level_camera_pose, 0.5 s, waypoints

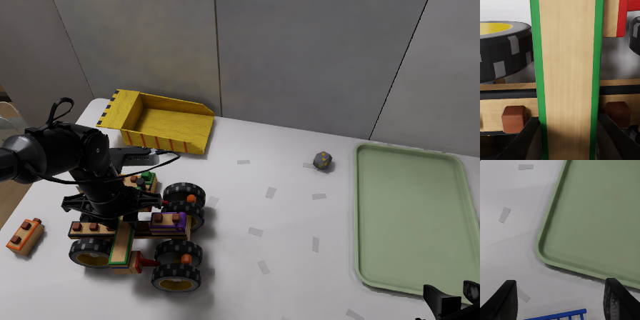R 276 478 158, -7 70 71, 100 0 9, 51. L -213 592 324, 4 100 1, 100 -4 1, 31. Camera 693, 0 78 62, 100 0 0
R569620290493570571600500509051 L447648331504600501600496501031

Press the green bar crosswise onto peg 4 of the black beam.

L446650330504600499600496501000
